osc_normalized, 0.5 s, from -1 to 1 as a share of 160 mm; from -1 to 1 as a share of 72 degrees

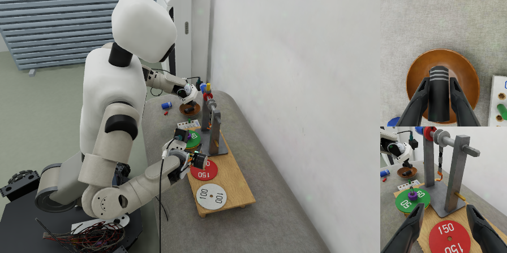R 197 -146 243, 60 78 -20, 80 -61 2, 46. L 317 295 69, 46 26 -85, 5 -96 -26, 19. Camera 41 -712 827, 19 73 -66, 97 -25 0

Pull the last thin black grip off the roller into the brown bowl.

[0.000, 0.000, 0.000, 0.000, 0.000, 0.000, -1.00, -0.008, -0.001, -0.215, 0.000, 0.000, 0.000, 0.99]
